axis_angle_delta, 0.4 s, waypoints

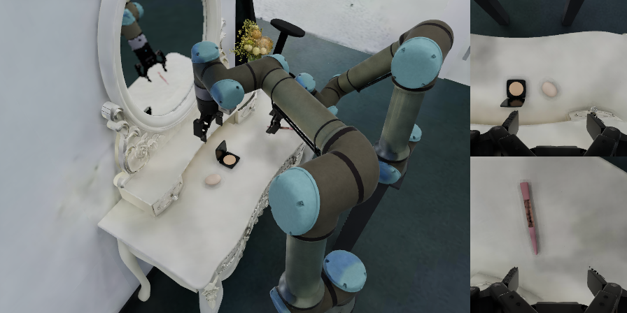R 491 -212 65, 40 -5 -92, -32 93 -19, 88. L 548 128 286, -1 0 -100, 0 100 0, 87. Camera 60 790 1158, 33 -55 -77, -85 -52 1

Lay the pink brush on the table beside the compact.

right position: -4.3 -6.9 -1.0; rotation: 0.56 0.71 0.44 13.7
left position: 0.0 0.0 0.0; rotation: 0.59 0.81 0.00 0.1; gripper: 8.8
